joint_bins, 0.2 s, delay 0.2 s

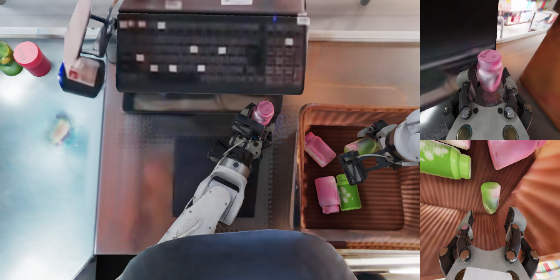R joints -128 21 112 -108 -67 -52 17, 377 -384 98, 14 2 -99, 93 34 14, 71. L joints 75 -100 -50 -69 91 12 6, 480 -135 71, 87 -49 -8, -49 -87 0, 51. Camera 193 7 958, 24 -1 -97, -4 -100 0

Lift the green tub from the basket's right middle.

116 135 129 133 127 138 126 147 122 124 126 137 127 127 130 69
